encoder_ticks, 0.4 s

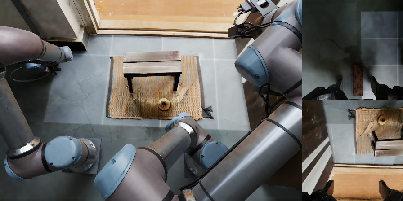R joints 45 -127 110 -95 -70 -41, 376 -341 613, 49 -1 -87, 0 100 -2, 87. L joints 107 -40 104 -154 -90 108, 531 585 14, 0 0 -100, 100 0 0, 58. Camera -49 -50 1170, 32 2 -95, 4 -100 0
2560,607,3301,965,1247,1580,87,3270,1592,3230,299,1029,3278,58

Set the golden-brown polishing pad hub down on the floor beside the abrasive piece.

2560,607,3301,965,1247,1580,87,3271,1540,3240,338,1029,3278,88
